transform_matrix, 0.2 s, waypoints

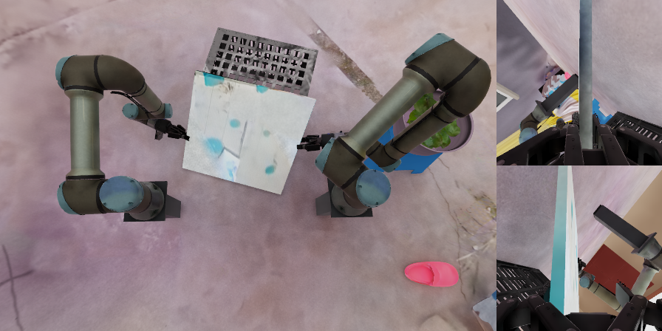R 282 -243 249, 3 97 -25, -63 22 75, 88. L 370 311 138, -42 -90 -14, 65 -20 -73, 19. Camera -140 -5 1465, 25 0 -97, -2 -100 0
right matrix: -0.777 -0.629 0.035 0.282 -0.133 0.217 0.967 -0.243 -0.616 0.746 -0.252 0.249; gripper: 0.088
left matrix: -0.628 0.653 -0.424 0.370 0.399 -0.198 -0.895 0.311 -0.668 -0.731 -0.136 0.138; gripper: 0.019

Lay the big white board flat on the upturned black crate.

right matrix: -0.780 -0.625 0.033 0.281 -0.132 0.215 0.968 -0.242 -0.612 0.750 -0.250 0.251
left matrix: -0.633 0.648 -0.424 0.370 0.399 -0.196 -0.896 0.311 -0.664 -0.736 -0.135 0.140; gripper: 0.000
